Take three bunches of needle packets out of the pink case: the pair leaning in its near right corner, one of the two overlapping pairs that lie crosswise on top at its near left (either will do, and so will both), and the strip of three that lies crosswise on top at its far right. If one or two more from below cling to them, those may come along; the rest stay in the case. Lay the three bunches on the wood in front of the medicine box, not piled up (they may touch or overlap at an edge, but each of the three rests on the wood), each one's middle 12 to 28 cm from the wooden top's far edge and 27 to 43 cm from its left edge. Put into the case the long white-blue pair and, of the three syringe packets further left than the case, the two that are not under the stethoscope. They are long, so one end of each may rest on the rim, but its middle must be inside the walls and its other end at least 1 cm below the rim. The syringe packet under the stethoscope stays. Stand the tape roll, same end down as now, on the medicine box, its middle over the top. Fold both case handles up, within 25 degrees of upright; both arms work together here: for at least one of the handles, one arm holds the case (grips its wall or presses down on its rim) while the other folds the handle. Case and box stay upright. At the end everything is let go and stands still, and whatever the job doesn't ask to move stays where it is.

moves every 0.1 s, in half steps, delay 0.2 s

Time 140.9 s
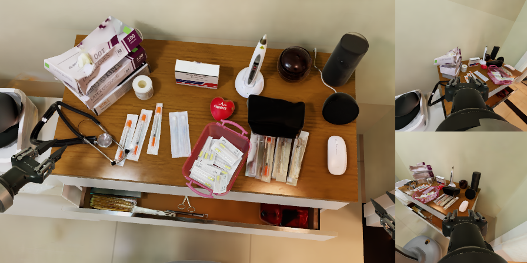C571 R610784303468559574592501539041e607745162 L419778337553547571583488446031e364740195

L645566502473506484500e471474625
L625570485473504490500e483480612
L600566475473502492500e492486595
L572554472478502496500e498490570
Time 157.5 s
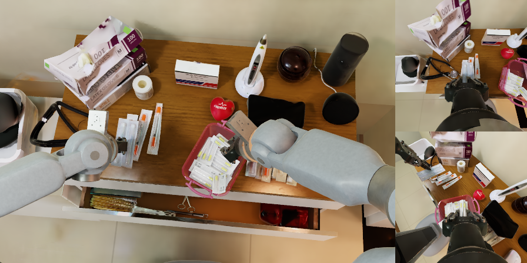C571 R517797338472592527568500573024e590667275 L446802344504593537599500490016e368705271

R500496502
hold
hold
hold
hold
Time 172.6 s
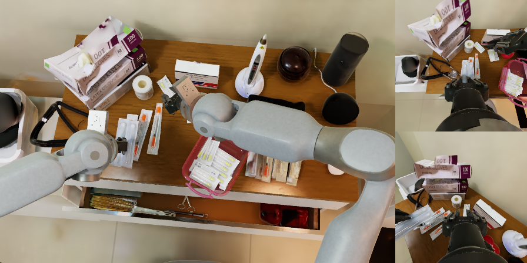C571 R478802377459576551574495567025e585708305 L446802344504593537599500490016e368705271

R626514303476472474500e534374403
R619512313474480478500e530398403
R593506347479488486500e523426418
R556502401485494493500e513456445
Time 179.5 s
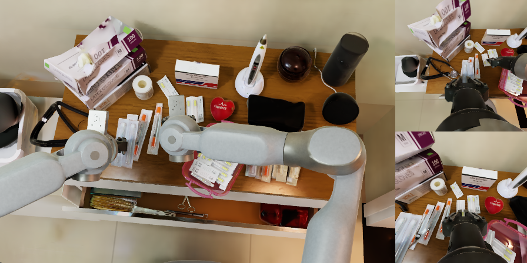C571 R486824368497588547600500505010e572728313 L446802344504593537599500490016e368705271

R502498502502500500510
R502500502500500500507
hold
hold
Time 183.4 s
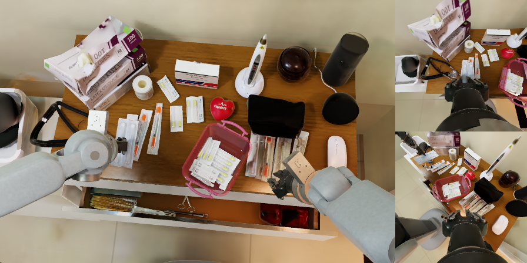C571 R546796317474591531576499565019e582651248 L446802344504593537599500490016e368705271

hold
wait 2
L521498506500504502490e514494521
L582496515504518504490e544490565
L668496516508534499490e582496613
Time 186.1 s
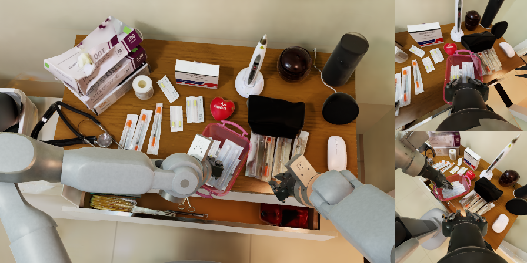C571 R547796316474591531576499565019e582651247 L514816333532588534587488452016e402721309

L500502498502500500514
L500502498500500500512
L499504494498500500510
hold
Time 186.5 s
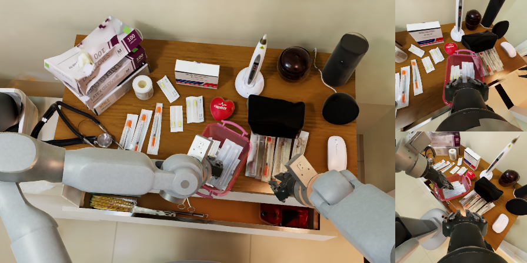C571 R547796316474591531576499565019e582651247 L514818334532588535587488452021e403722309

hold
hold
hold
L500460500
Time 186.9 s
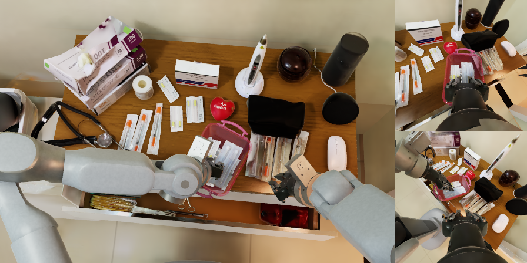C571 R547796316474591531576499565019e582651247 L514818333531588534587488452027e403721309

L500418500
L505390508
L502394504
L502438504
L500478504
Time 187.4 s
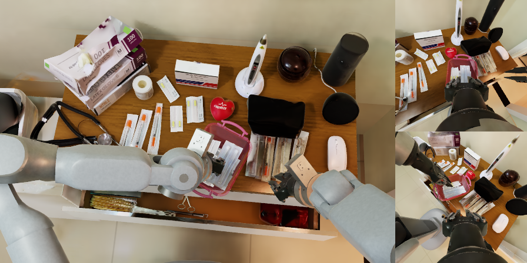C571 R547796316474591531576499565019e582651247 L514803333531589534587488452027e401715307

L498500500
hold
L472510520502492500500e483500489
L403536563508474499500e441500463
L329562593512454497500e400504430
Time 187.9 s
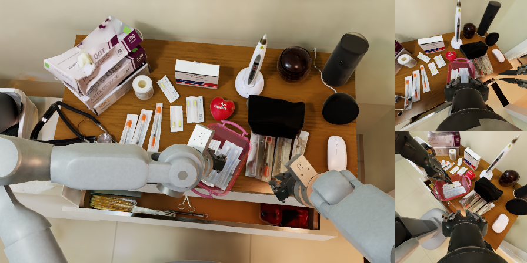C571 R547796316474591531576499565019e582651247 L513798334532588535587488453027e398712305

L292576582512448495500e386510409
L309570548509456493500e400514408
L375548515506472496500e436510435
L454518500502490498500e476504474
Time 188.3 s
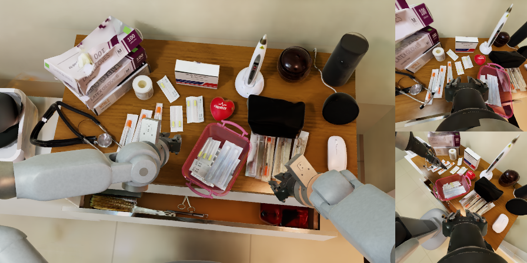C571 R547796316474591531576499565019e582650247 L479810351521583551597487481027e382713293

hold
L502494502
L500496502
L500496502
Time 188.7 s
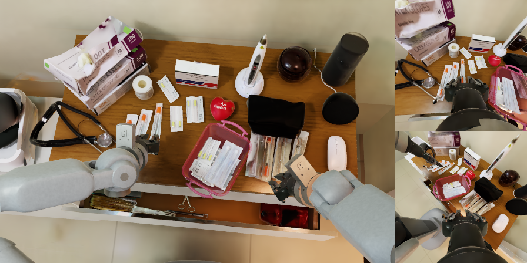C571 R547796316474591531576499565019e582650247 L468815352518582554598486489027e375715286

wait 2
L502520522502502500500
L504540544502504502500
L497544540
L494538525
L497538510
L496526502
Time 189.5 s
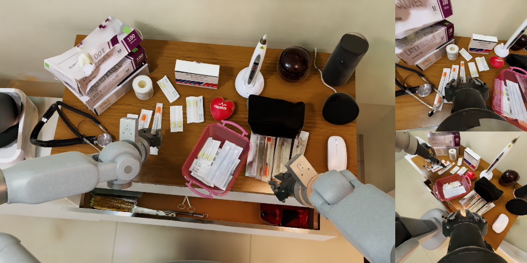C571 R547796316474591531576499565019e582650247 L469820359519582555598487486027e378716289

L496510502
L498502502500500500472
L498502502500500500472
L498504500500500500483
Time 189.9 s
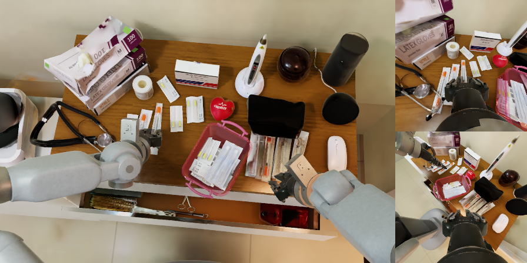C571 R547796316474591531576499565019e582650247 L469824359519582554598487486022e379718291

L498506498
L496504498
hold
L497458490
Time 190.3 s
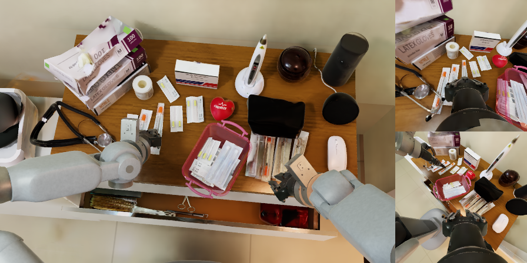C571 R547796316474591531576499565019e582650247 L469824359519582554598487486000e379717290

L496414480
L504386480
L506388477
L505434486
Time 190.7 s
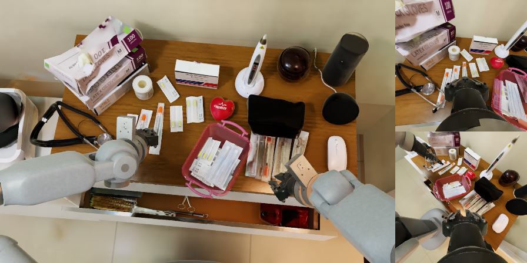C571 R547796316474591531576499565019e582650247 L467814357518582554598487487000e376714287

L506476497
hold
hold
hold
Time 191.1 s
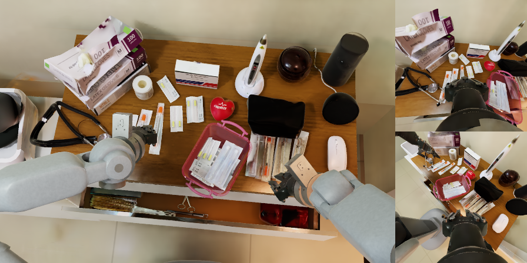C571 R547796316474591531576499565019e582650247 L468803355519582554598487487000e374711282

L504528506500500504525
L505558512501502506525
L503572514499502506519
L502570518499498506505
L506570518501500506500
L503554514501500506500
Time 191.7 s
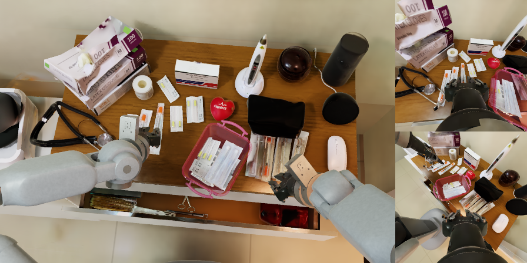C571 R547796316474591531576499565019e582650247 L469813357516582554598490486024e378713288

L499540508
L501532510
L498522504
L500506504
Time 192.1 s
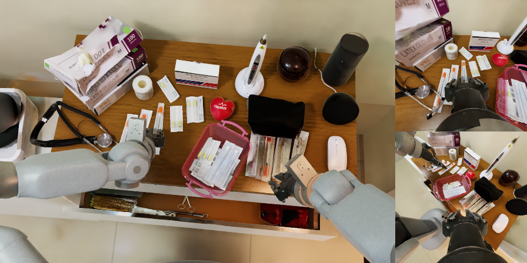C571 R547796316474591531576499565019e582650247 L470824359513583555599494486024e383716294

L500500504500500500476
L500500504500500500476
L502500502500500500483
L500500500500500500488
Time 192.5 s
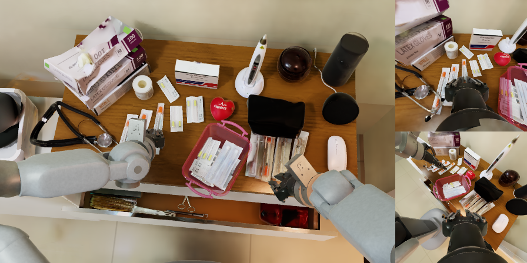C571 R547796316474591531576499565019e582650247 L470825360513583554599494486015e383717295

L500500500500500500488
L500500500500500500488
L500454500
L500408500
L507378507
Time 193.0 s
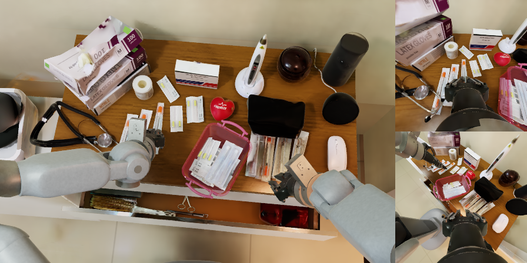C571 R547796316474591531576499565019e582650247 L469825359513583554599494486012e383716294

L506382503
L504430502
L504474502
hold
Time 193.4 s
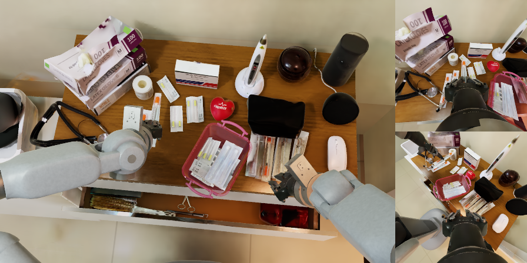C571 R547796316474591531576499565019e582650247 L470804360513583554599494486012e380708289

hold
hold
L527500488498506500490e511502513
L597500460494522504490e548506550
L679498414491540507490e594516590
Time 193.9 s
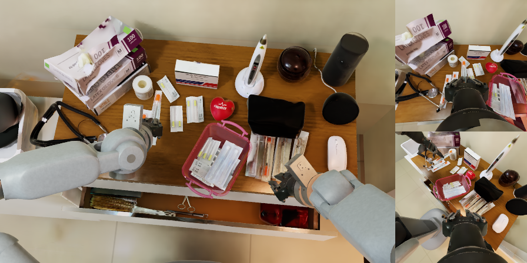C571 R547796316474591531576499565019e582650247 L470803359513583554599494485012e382708290

L718494377488548503490e621532600
L697492365488546499490e615540582
L632492398492532497490e581532551
L555494457498512498490e534516519
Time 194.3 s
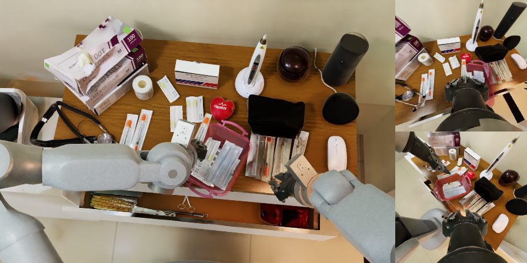C571 R547796316474591531576499565019e582650247 L505802340523587543591495460012e397711304

L509498493
hold
hold
hold
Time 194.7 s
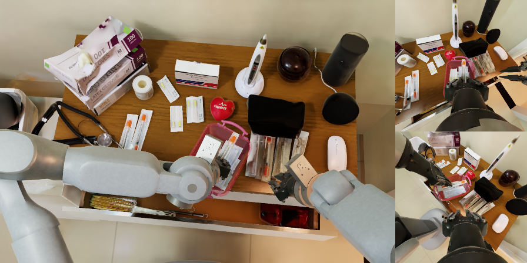C571 R547796316474591531576499565019e582650247 L516802331528588538587494451012e406715310

hold
L502528498
L502560496
L497578490496502500490
L497562492
L496546500
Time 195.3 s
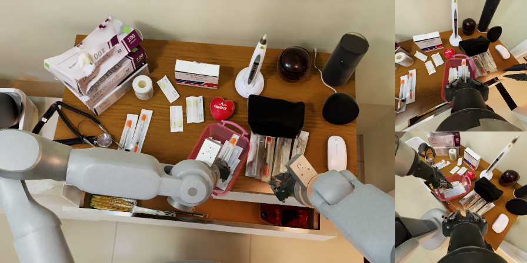C571 R547796316474591531576499565019e582650247 L517809331529588538587493451012e407719311

L498524502
L498510502
L500502502500500500514
L500502502500500500514
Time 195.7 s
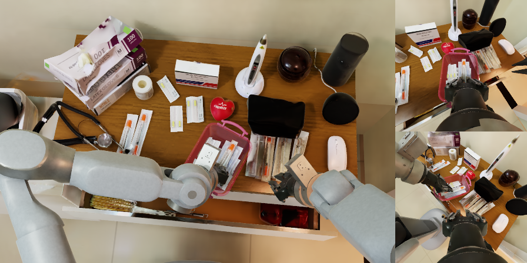C571 R547796316474591531576499565019e582650247 L516817330529588537587493451012e407723311

L500500502500500500512
hold
hold
hold
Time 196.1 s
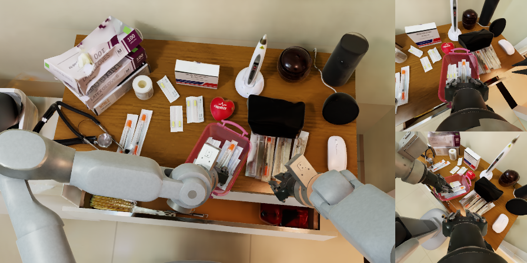C571 R547796316474591531576499565019e582650247 L516817330529588537587493451025e407723311

hold
L500466500
L500432500
L499420510504500500540
L491434513502500500540
L483448515502500500540
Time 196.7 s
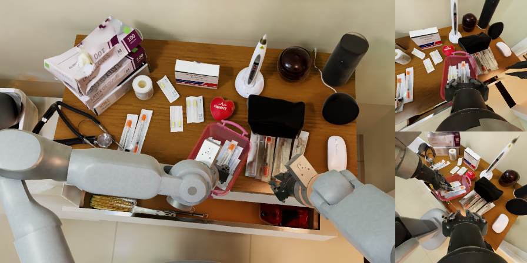C571 R547796316474591531576499565019e582650247 L516809330528589537587493451031e406719310

L480452524502500498524
L487474513500500500512
L497488506
Le498508500
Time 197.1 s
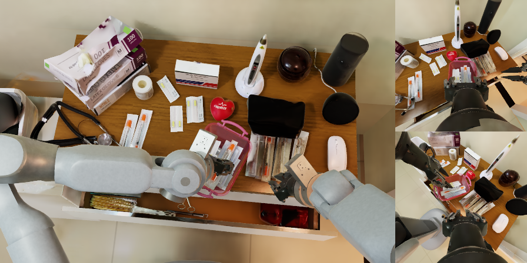C571 R547796316474591531576499565019e582650247 L513800333528588537587493450076e402714308

Le496508500
hold
hold
hold
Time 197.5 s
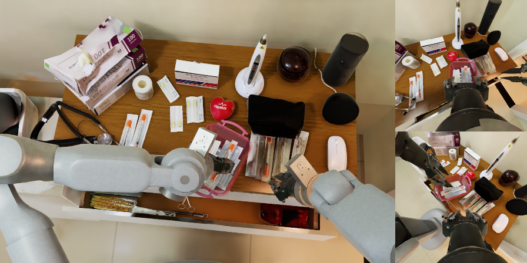C571 R547796316474591531576499565019e582650247 L513798334528588537587493451079e402714307

L492502519502492500500e498504498
L467508565504472500500e498502500
L430516618506448501500e500500500
L387522654508426505500e502500500
L355522663509416507500e504498502
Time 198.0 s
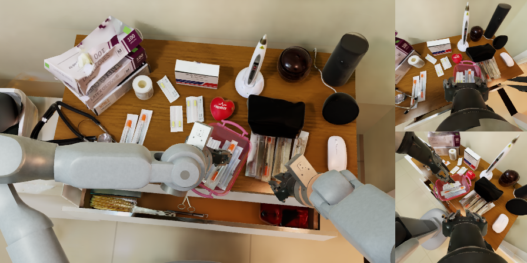C571 R547796316474591531576499565019e582650247 L508799343523587543593494463079e402715307

L338520646511416507500e504498502
L337512618511422507500e504498502
L364508580509436507500e504498502
L414502546506460505500e504498502
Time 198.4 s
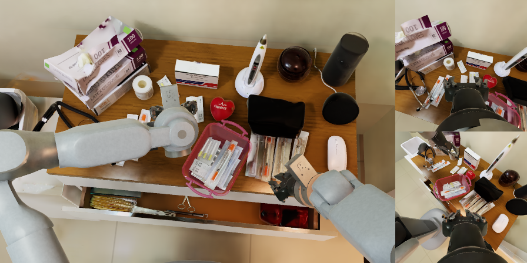C571 R547796316474591531576499565019e582650247 L479803373490584553598499521079e402714307

L467502517502486502500e502498502
L494502503
hold
hold
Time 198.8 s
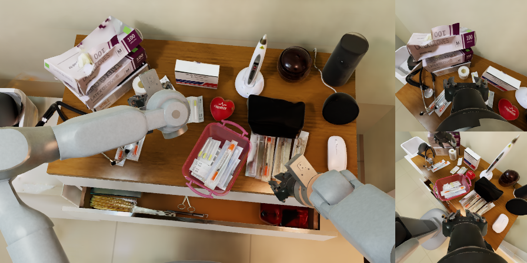C571 R547796316474591531576499565019e582650247 L463804381475582552590500544079e402714308

hold
L493524515
L485548531
L480552528
L484542523
L488538525
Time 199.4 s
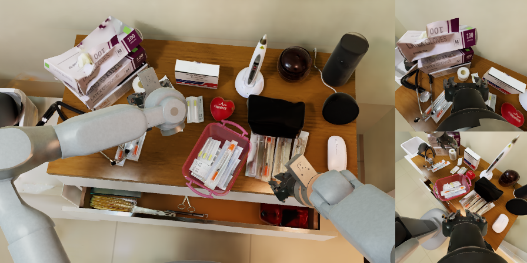C571 R547796316474591531576499565019e582650247 L462809385475582552590500544079e403717308

L486542523e504534506
L486542523e504534506
L495524512498498500460
L498506504500498500460
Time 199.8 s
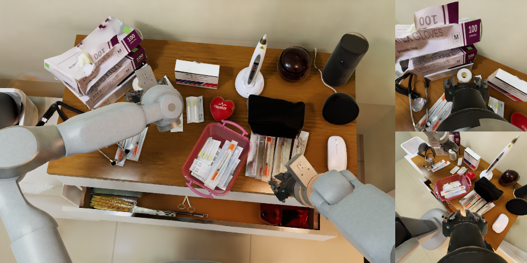C571 R547796316474591531576499565019e582650247 L459818390475582552590500544079e403721309

L502500500500500500460
L502500500500500500460
L502500500500502500460
L502500498500502500460
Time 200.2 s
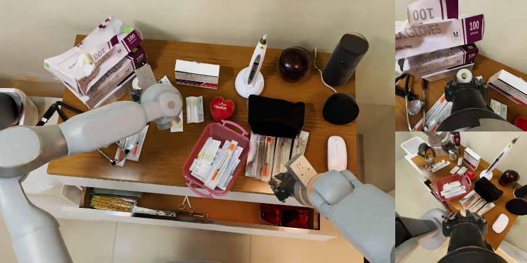C571 R547796316474591531576499565019e582650247 L458819392474582551590500544055e404723310

L504462496
L505424492
L512398497
L514402495
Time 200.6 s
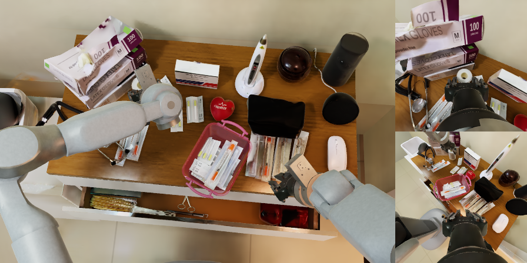C571 R547796316474591531576499565019e582650247 L458815390474582551590501544055e403721309

L511406493
L511402493
L508440497
L504480502
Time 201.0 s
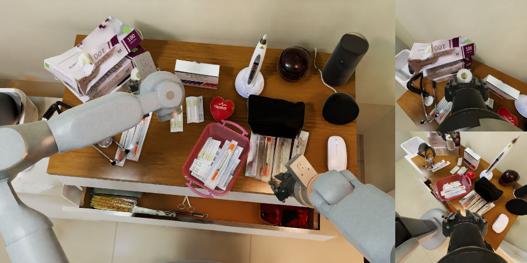C571 R547796316474591531576499565019e582650247 L460796389474582551590501544055e402713307

hold
hold
hold
hold
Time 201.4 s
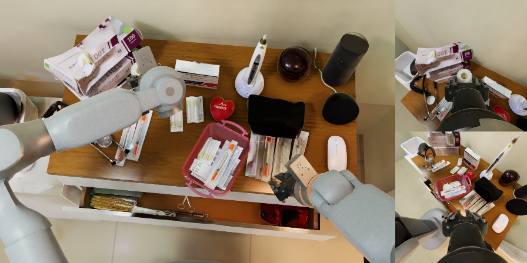C571 R547796316474591531576499565019e582650247 L461790389475582552590500544055e402711307

L521500514502510500490e506504505
L576498548510536501490e523512514
L642498568514562501490e540520525
L677506553510574501490e551524528
L661512526506566501490e546524524
L605512505502542502490e529518516
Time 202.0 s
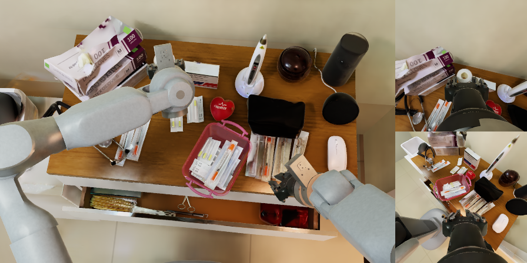C571 R547796316474591531576499565019e582650247 L482791398493578563599500511055e406713309

L540504501500516500490e513508507
L508496503
L501494506
L500494504
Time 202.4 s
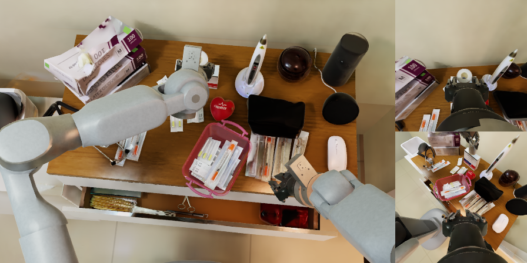C571 R547796316474591531576499565019e582650247 L500794399509577563599501485055e412716312

L502494504
L502496502
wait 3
L500502502
L500508502
L500512502
L500514500
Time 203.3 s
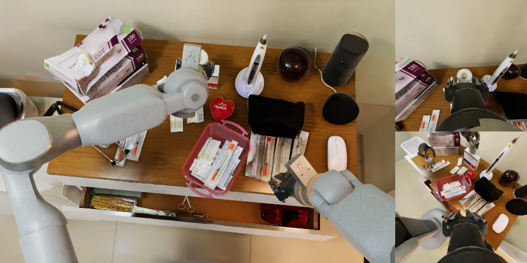C571 R547796316474591531576499565019e582650247 L500793400510576564599500485055e412716312

L500514498
L498514498
L498516498
L500516498
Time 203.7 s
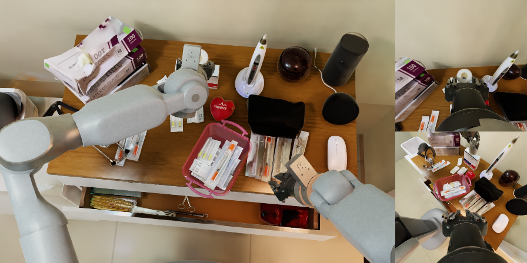C571 R547796316474591531576499565019e582650247 L500794400510576564599500485055e412717313

L500516498
L500516498
L498516498
L498518496
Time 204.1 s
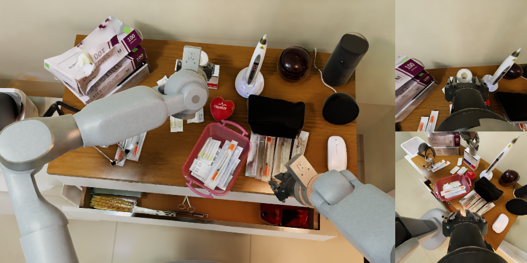C571 R547796316474591531576499565019e582650247 L500796400510576564599500485055e413718313

L500500500500500500490
hold
hold
L500504500
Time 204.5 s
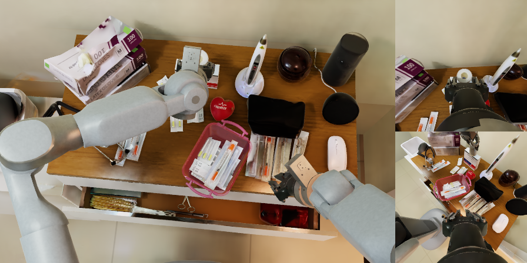C571 R547796316474591531576499565019e582650247 L500796401510576565599500485055e413718313

L500504500500500500522
L500504498500500500522
L500504498500500500518
L500504498500500500505
hold
